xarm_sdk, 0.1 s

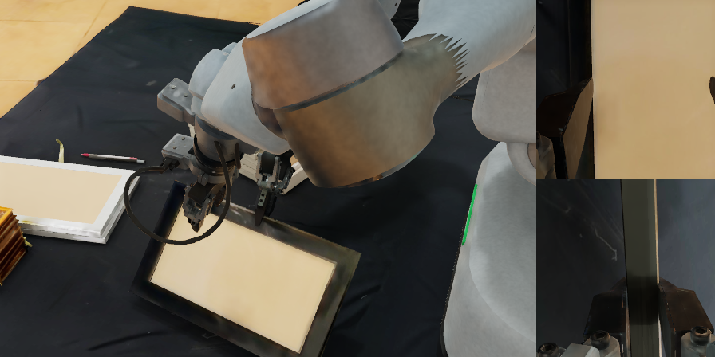R 370 105 170, 2 72 -69, 12 68 72, 14. L 419 206 248, 27 -23 -93, -17 -97 19, 56. Camera 62 885 893, 28 -75 -60, -94 -35 0
right.set_servo_cartesian([369.6, 104.9, 170.1, 133.9, -4.1, 174.2])
right.set_gripper_position(120)
left.set_servo_cartesian([418.7, 205.7, 248.1, 168.5, -17.7, -6.6])
left.set_gripper_position(466)

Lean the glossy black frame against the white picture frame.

right.set_servo_cartesian([370.6, 108.8, 175.9, 133.2, -4.0, 174.3])
right.set_gripper_position(0)
left.set_servo_cartesian([427.2, 212.0, 249.3, 168.7, -17.6, -6.5])
left.set_gripper_position(472)
